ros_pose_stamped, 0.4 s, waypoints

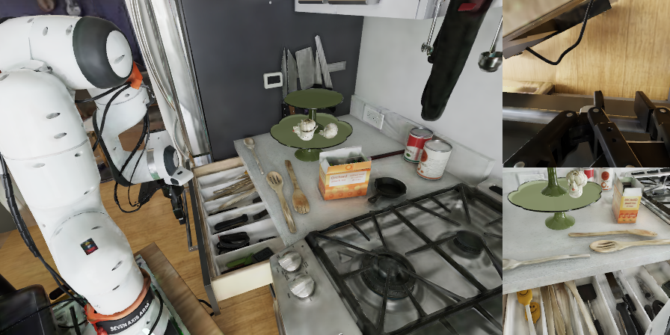R 255 257 -89, -8 -12 -99, 41 90 -14, 36. Camera 51 -484 584, 50 66 -56, 75 -65 -11
pose: {position: {x: 0.2547, y: 0.2575, z: -0.0886}, orientation: {x: -0.210, y: -0.975, z: 0.066, w: 0.025}}
gripper: {position: 0.0355}

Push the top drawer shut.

pose: {position: {x: 0.3530, y: 0.2183, z: -0.0928}, orientation: {x: -0.210, y: -0.975, z: 0.066, w: -0.035}}
gripper: {position: 0.0349}
